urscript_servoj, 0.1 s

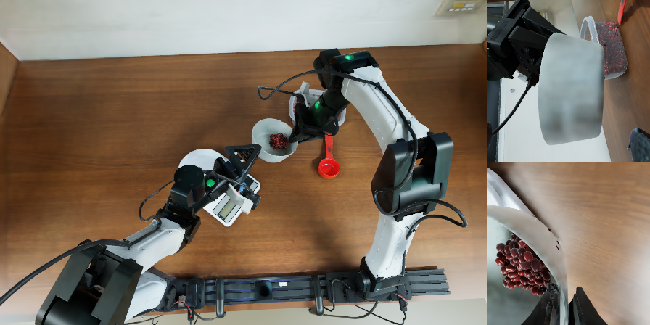R joints 12 117 103 -81 -29 7, 351 -93 144, -17 46 -87, 1 -88 -47, 4. L joints -27 77 18 50 25 100, 291 24 169, 61 -77 -15, -5 16 -99, 95. Camera -15 51 864, 39 -1 -92, -4 -100 0
servoj([0.2035, 2.0399, 1.7899, -1.4165, -0.5101, 0.1273]) # right
rq_move(243) # right
servoj([-0.4673, 1.3398, 0.3074, 0.8647, 0.4306, 1.7499]) # left
rq_move(0) # left

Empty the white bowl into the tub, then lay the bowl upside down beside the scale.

servoj([0.1999, 2.0167, 1.8256, -1.4271, -0.5437, 0.1202]) # right
rq_move(255) # right
servoj([-0.4835, 1.3976, 0.3184, 0.9101, 0.4015, 1.7256]) # left
